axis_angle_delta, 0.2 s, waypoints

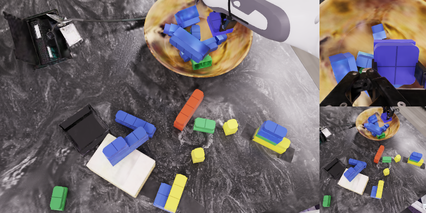R 625 -98 158, 2 -2 -100, -96 29 -2, 56. Camera 204 358 930, 33 -19 -92, -51 -86 0

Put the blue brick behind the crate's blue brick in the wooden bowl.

position: 5.3 -3.6 -4.7; rotation: 0.18 0.20 0.96 5.9; gripper: 1.7
